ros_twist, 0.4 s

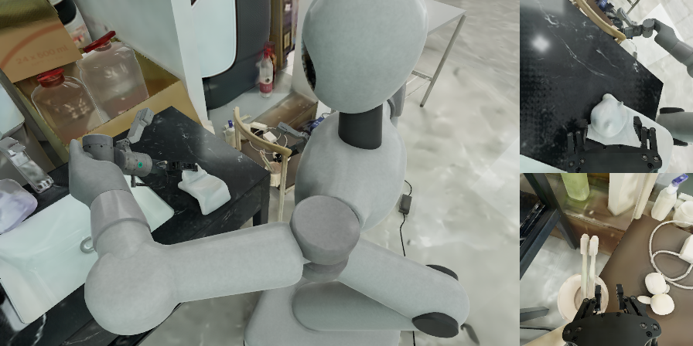R 346 -465 -319, 72 7 -69, 10 -99 1, 23. L 433 54 64, -24 -66 -71, -85 -21 48, 70. Camera -16 503 723, 28 -60 -75, -91 -42 0

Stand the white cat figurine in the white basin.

right_twist: {linear: {x: -0.001, y: 0.003, z: -0.041}, angular: {x: -0.01, y: 0.00, z: -0.03}}
right_gripper: {position: 0.022}
left_twist: {linear: {x: -0.008, y: -0.024, z: -0.034}, angular: {x: -0.01, y: -0.01, z: -0.06}}
left_gripper: {position: 0.070}
